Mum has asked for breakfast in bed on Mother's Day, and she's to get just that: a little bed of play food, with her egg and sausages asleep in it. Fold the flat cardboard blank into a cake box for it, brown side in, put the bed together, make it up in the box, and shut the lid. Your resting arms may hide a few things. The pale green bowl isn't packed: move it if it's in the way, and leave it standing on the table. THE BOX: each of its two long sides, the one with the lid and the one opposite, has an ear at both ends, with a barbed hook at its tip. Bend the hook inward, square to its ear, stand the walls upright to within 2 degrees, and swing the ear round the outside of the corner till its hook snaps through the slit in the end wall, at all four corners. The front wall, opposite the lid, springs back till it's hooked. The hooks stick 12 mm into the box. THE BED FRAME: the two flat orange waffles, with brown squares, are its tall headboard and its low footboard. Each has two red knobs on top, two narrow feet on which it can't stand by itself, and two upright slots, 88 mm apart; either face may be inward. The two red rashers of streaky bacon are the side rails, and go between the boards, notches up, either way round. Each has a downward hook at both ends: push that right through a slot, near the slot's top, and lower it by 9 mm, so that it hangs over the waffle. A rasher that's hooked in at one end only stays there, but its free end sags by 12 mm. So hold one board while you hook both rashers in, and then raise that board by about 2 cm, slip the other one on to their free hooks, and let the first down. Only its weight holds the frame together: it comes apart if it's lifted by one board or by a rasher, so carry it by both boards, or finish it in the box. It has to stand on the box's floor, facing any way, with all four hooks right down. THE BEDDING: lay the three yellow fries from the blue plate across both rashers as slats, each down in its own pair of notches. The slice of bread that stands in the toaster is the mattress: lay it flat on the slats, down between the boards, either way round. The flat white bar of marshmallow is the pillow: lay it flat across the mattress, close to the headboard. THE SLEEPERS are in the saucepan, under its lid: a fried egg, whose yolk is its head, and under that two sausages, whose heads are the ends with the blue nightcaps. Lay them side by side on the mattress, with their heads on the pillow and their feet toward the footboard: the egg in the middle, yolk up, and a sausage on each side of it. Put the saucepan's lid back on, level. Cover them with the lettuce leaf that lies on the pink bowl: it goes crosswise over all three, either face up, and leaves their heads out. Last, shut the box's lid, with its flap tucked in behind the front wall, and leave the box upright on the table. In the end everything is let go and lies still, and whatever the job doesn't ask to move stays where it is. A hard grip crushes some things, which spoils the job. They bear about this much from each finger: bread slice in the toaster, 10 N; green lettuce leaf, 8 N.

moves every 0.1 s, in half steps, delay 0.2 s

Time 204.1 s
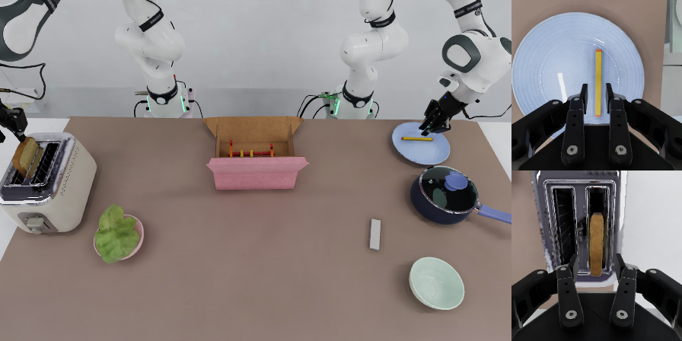C554 R345662388497600499400497496048e399591497 L653712446475597500503501600026e612593537

L504504498
L504504498
L504504498
L504504498
L504504498
L504504498
L504504498
L502502498
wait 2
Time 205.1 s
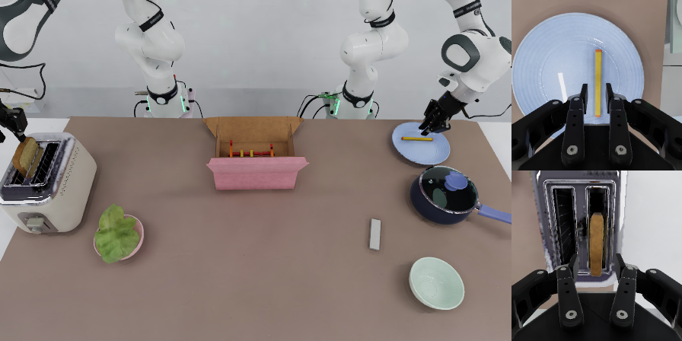C554 R345662388497600499400497496048e399591497 L653712446475597500502500600026e612593537

L502496496
L502496496
L502496498
hold
hold
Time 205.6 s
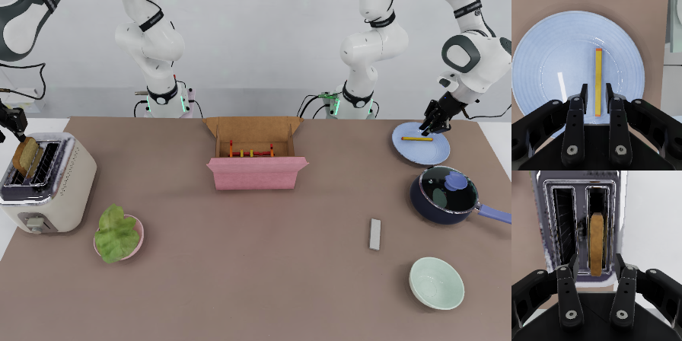C554 R345662388497600499400497496048e399591497 L653712446476597500502500600026e613593536

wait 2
L496526504
L496554506502498500500
L496564506
L494568506
L492548504
L492528502
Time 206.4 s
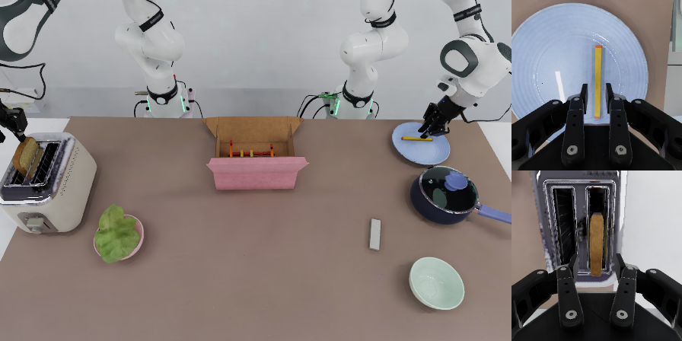C554 R345662388497600499400497496048e399591497 L654718447476597502501498600026e614592533

L492512500494500502500
L492504498494500502500
L490502500494500504500
L488500500494500504500
L490498498
